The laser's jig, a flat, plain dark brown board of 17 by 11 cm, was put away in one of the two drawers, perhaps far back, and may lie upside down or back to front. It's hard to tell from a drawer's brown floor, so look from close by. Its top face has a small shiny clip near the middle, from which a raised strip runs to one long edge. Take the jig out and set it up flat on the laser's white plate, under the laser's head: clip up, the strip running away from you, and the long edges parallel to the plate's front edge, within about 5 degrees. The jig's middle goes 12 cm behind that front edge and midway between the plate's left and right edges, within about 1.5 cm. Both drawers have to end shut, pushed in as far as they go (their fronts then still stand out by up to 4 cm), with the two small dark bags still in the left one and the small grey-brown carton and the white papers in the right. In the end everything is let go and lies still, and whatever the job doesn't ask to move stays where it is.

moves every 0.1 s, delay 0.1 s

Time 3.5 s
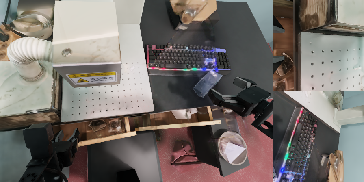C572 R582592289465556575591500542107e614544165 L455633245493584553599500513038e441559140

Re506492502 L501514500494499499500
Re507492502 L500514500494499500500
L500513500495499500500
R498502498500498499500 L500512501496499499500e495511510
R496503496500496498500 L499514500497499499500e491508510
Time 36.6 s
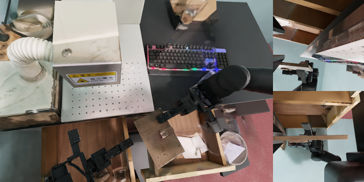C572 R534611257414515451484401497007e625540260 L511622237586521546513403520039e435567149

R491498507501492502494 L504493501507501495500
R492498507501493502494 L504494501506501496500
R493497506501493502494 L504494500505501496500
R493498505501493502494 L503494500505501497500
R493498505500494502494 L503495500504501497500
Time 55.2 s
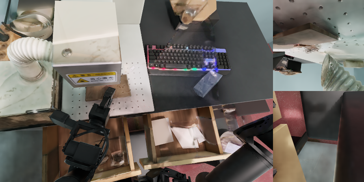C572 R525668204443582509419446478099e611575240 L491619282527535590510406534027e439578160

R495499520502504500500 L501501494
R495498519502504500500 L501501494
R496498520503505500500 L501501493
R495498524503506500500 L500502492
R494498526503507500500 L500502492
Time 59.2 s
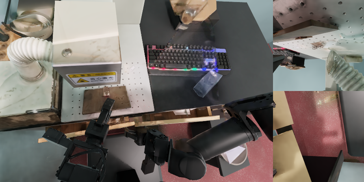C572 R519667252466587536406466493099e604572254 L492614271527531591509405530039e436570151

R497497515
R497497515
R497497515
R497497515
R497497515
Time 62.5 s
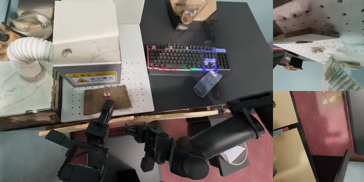C572 R519660255466585540406466493099e605571255 L492616270526535590500407536023e438570150

R504494478 L499502500497498496490
R504494477 L498502500497497496500
R504494478 L498502500497497496500
R503496480 L499502500498498497500
R503499486 L498500501499499499487
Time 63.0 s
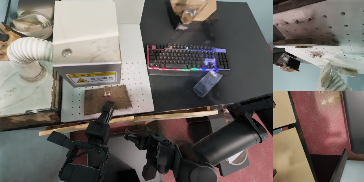C572 R519657249466585540406466493099e606571254 L492617270525538589493409541014e439570150

R502501489 L498500501500500500487
R502502491 L498500501500500500494
R502502491 L499502500500500500494
R502502491 L499502500500500500494
R502502491 L499500505
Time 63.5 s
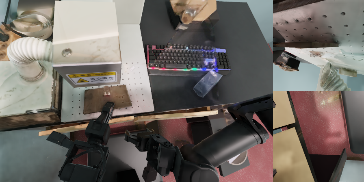C572 R520656248466585540406466493099e607571253 L492617270525537589492409540007e439570150

R502502494 L499497511
R501501496 L499496513
R501501498 L499497514501501500494
L500498516
L500498517
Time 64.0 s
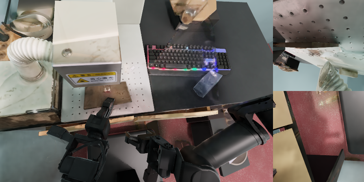C572 R520657246466586538406466493099e607571253 L491616275526538589493409541007e440573153

L500497514
L500497514501501500494
L500498515
L499498517502501500494
L500498514
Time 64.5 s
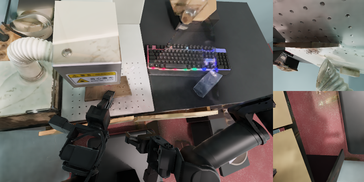C572 R520657246466586538406466493099e607571253 L492617282528538588494409541007e440577158

L500499510
L501501507
L500501505497501500516
L500501504494501499516
L500502503489500498520
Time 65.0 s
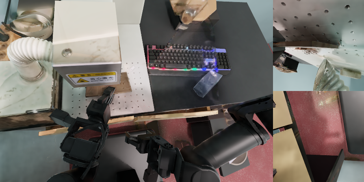C572 R520657246466586538406466493099e607571253 L491618284529542586494411545018e441580162

L500502504485500497511
L500501505484499497513
L499501506484499497509
L501498499491499498506
L502498492e493497498
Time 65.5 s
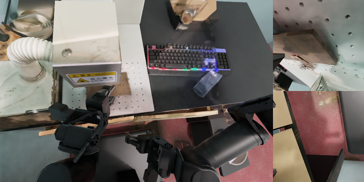C572 R520657246466586538406466493099e607571253 L491621284530563572491427568035e443582165

L504498489e490495495
L504499488
L503498488
L503499488
L503499493
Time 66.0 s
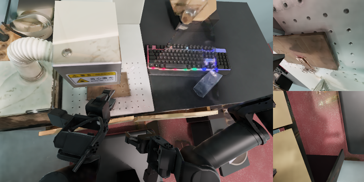C572 R520657246466586538406466493099e607571253 L492621279530563572490427568036e441581163

L502496495502500500500
L501492496503500500500
L502492494503501500500
L502492495
L502493496502500500500
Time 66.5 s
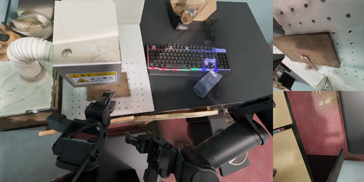C572 R520657246466586538406466493099e607571253 L492618277530560574491425565036e440579160

L502493497
L502494496502500500500
L502494497
L502495497502500500500
L501495497
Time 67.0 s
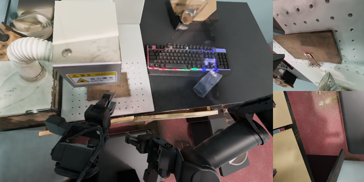C572 R520657246466586538406466493099e607571253 L493615275529558576491423563036e440577158

L502495497502501500500
L502494498
L502495497
L502495497502500500500
L501495497
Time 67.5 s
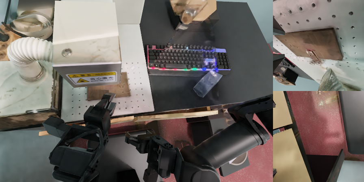C572 R520657246466586538406466493099e607571253 L493613274530556577491421561036e439576157

L501495497
L501495497502500500500
L502497498
L502499499
hold
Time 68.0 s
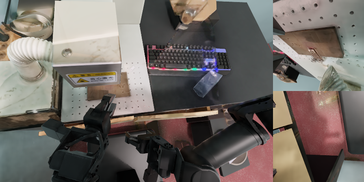C572 R520657246466586538406466493099e607571253 L493612273529555578491420560036e439575156

hold
hold
hold
hold
hold
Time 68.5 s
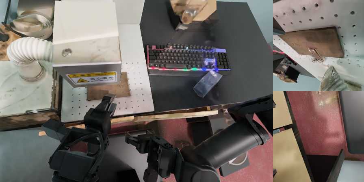C572 R520657246466586538406466493099e607571253 L493612273530555578492420559036e439575156

hold
hold
hold
hold
hold
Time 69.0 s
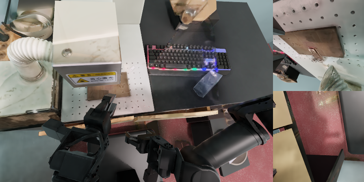C572 R520657246466586538406466493099e607571253 L493612273530555578491420559036e439575156

hold
hold
hold
hold
hold
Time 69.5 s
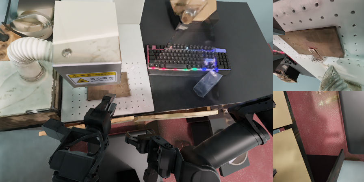C572 R520657246466586538406466493099e607571253 L493612273530555578491420559036e439575156

done
